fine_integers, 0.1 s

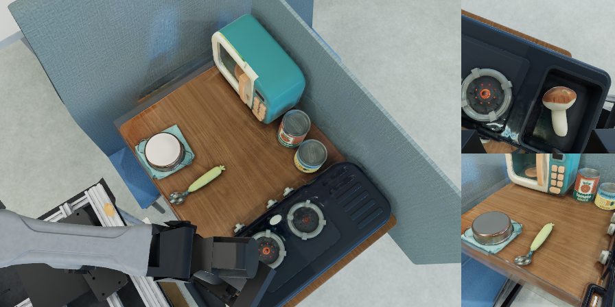R 210 -189 109, 17 -39 -91, -92 -38 -2, 34. Camera 226 -214 889, 17 24 -95, 81 -59 0
21040,-18932,10917,23750,-15972,5402,3392

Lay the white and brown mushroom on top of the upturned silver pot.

19330,-19707,10404,23366,-15912,5390,3627
